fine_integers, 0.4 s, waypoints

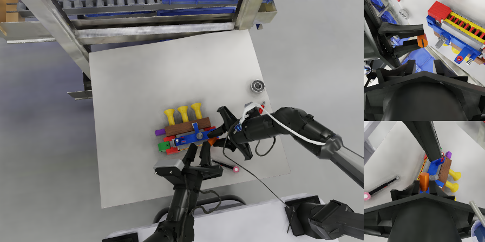R 273 -39 94, 10 64 -76, 84 35 40, 17. L 249 15 134, 83 -45 -33, 15 76 -64, 30. Camera 161 84 750, 27 -6 -96, -19 -98 1
27307,-3882,9446,-13642,-23680,-9349,1747,24932,1457,13398,-2440,19837,-8212,2968

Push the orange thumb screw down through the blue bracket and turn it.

27640,-2207,11807,-15050,-21416,-10550,0,24747,1582,14480,-2178,19497,-8375,3000
